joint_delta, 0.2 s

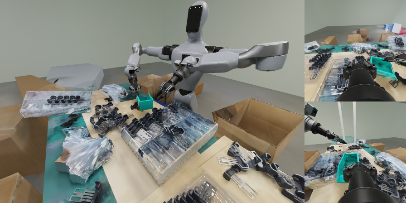R joints -141 -5 85 113 72 2 -25, 471 -182 208, 56 73 -39, 80 -60 0, 2. L joints 142 48 -105 -131 -121 3 -68, 490 -2 269, 77 -30 -56, -35 -94 1, 28. Camera 986 318 582, -70 -51 -50, -58 81 0

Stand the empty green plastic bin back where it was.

R495670494606454459549498 L490501509498498496503501
